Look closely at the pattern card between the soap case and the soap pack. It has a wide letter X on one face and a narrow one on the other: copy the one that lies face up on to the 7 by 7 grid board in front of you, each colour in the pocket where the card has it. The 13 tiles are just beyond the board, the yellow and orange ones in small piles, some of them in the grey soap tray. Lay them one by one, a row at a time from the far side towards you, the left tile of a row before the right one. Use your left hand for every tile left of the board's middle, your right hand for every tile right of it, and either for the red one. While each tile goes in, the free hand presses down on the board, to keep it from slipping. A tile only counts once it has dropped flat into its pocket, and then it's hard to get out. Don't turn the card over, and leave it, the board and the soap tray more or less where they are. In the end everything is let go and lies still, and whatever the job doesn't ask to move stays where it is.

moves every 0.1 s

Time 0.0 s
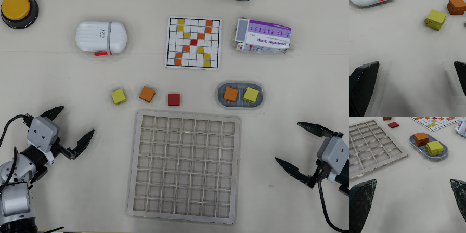C579 R552702276422536552556503583082e571674209 L444710288554545571581496441082e434679212

R494500498499496496460 L500496500500500500460
R488500496497492491460 L500493500500500500460
R476501492494483481467 L503489502499502502466
R468501489492477475486 L506486504498503504485
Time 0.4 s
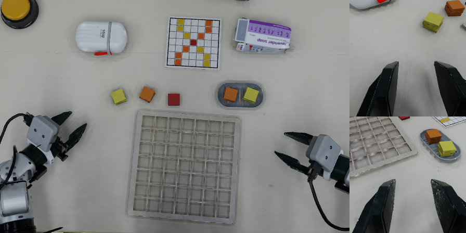C579 R547702274422549539544499590037e574672211 L445708288555547569580496440037e433678213

R461505486490472471495 L520490509492510511495
R460508485490472470500 L533495512487517517500
R468515485491477474500 L543502515482523524500
R476520486492483479500 L547509513478525528500
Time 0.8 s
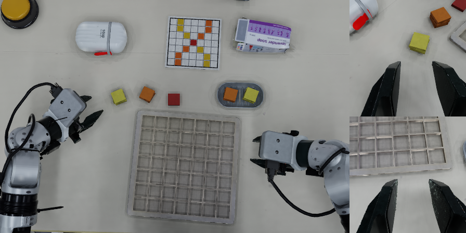C579 R533703270435575510513498599034e577666221 L458703296557566549563503423034e431672227

R489520490494491488500 L544512510477523528500
R497516494497497494500 L536516506478520528500
R500509498 L521518502483513521500
R501504501 L508516501489508515500
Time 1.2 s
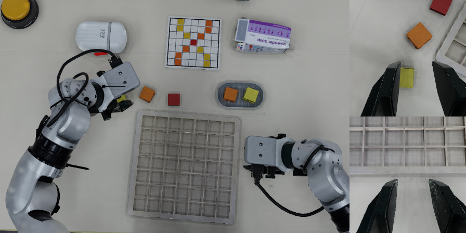C579 R531708267440580503507502600034e576667224 L471706299544587520542500409034e438665247

R501501502 L499512500494502508500
R501500502 L499506502498501503500
R501500502 L499501503
R501500502 L500498504
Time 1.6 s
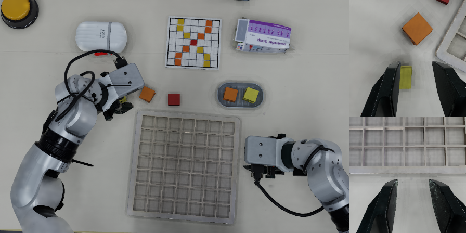C579 R531708267440580503507501600034e576667224 L471709298541590515540497409034e440664249

R501500502 L500497503
L500497503
L500497503
L500497503
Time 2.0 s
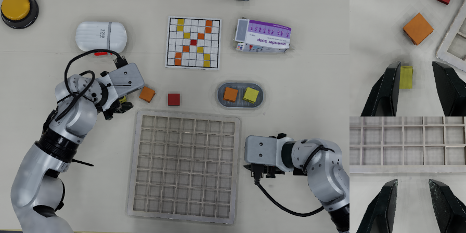C579 R531708268440580503507501600034e576667224 L471709299540590516540498408034e440664249

L500498502
hold
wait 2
L500497501
L498495501
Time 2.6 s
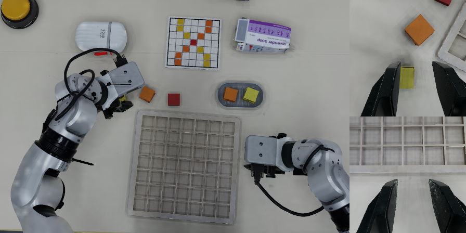C579 R531708268440580504507501600034e576667224 L471708299541590516540498408034e440664250

L491495503501501500500
L485495505
L485496505
L487498504500501500500
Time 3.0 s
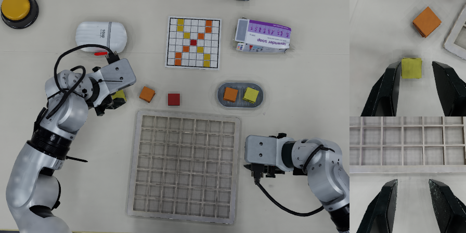C579 R531708268440580504507501600034e576667224 L467707300541590516539499408034e439662249

L492501502
L495503502
L497504501
L499504500
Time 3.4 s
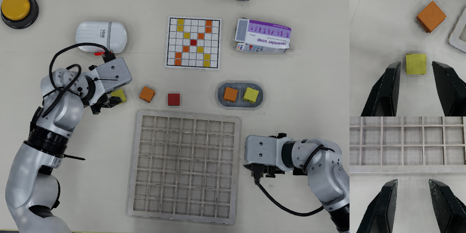C579 R531708268440580504507501600034e576667224 L465707301541590516538499408034e439662250

L499503499
L499503499
L499502499
L499502499
L499502499
L499502499
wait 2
R497500500 L499503499500499500500
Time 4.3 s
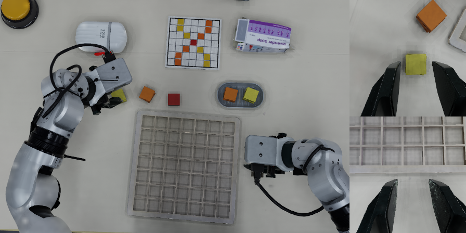C579 R531708268440580504507501600034e576667224 L465708301541590516539499408034e439662249

R495500500 L499505499500497500500
R492501500 L500507500
R489501499 L501507501
R489504499 L501506501
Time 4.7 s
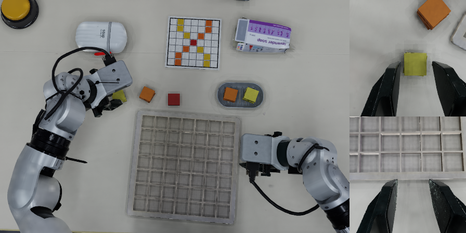C579 R529708269440580504508501600034e575668225 L465711300540590516541499409034e439664249

R491507499 L500506501
R495513498 L501503501
R498516499 L500501501
R500515499 L500499501
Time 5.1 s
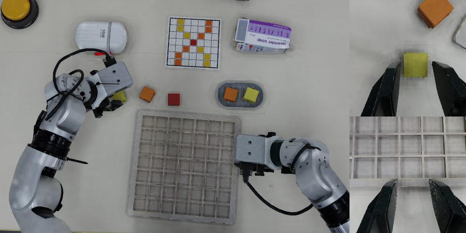C579 R527712269440580504508500600034e574670226 L465712300540590516541499409034e439664249

R500514497
R500509497
R500505497
R501505496
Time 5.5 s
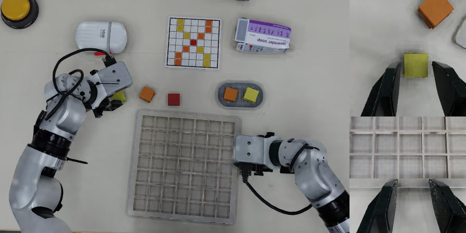C579 R527713269440580505507499600034e573670226 L465712301540590517541499409034e439664249

R501505496
R501505496
R501505496
R501505496
R501505496
R501505496 L500500500500500500483
R501505496 L500500500500500500483
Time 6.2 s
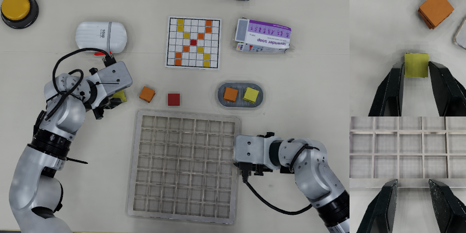C579 R527713269440580505507499600034e573670226 L465712301540590517541499409026e439664249

R501505496 L500500500500500500491
R501505496 L500500500500500500493
R501505496 L500497500500500500493
R501505496 L500495500500500500493
R501505496 L504492498499502500490
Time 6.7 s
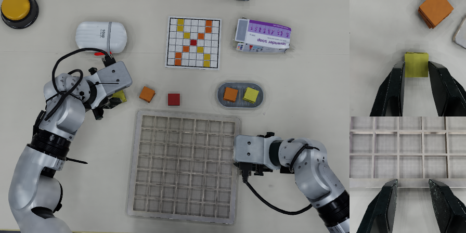C579 R527713269440580505507499600034e573670226 L465711300540590517541499409025e439664249

R501505496 L508489496499505499490
R501505496 L525492485498515497490
R501505496 L539496473497524496490
R501505496 L551498466496531494490
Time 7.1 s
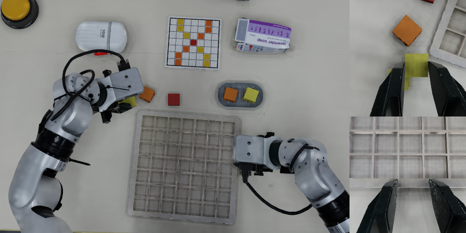C579 R527713269440580505507499600034e573670226 L474708295546589507523496403025e440664249

R501505496 L555500462495533494490
R501505496 L543501470496526495490
R501505496 L529500479497518497490
R501505496 L514503489498509498490
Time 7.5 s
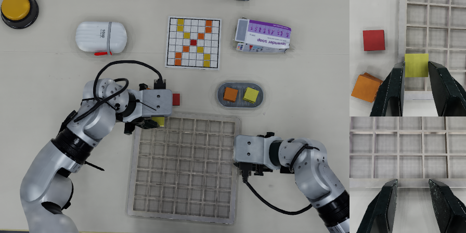C579 R527713269440580505507499600034e573670226 L488709286550586489495491401025e443666251

R501505496 L507505495499504499490
R501505496 L502507498e499497501
R501505496 L501507498e499496501
R501505496 L502504497
